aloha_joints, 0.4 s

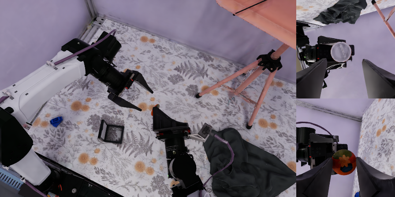R joints 48 103 40 63 21 73, 342 45 190, 88 47 3, 16 -24 -96, 42. L joints -13 108 91 -64 48 -87, 356 110 199, 3 -75 -66, 96 -17 23, 60. Camera 152 1 760, 35 16 -92, 41 -91 0
[-0.229, 1.886, 1.581, -1.116, 0.832, -1.515, 0.71, 0.832, 1.798, 0.695, 1.093, 0.369, 1.275, 0.50]

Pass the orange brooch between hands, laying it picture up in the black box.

[-0.013, 1.936, 1.805, -1.307, 0.614, -0.908, 0.91, 0.734, 1.861, 0.698, 1.184, -0.154, 0.872, 0.37]
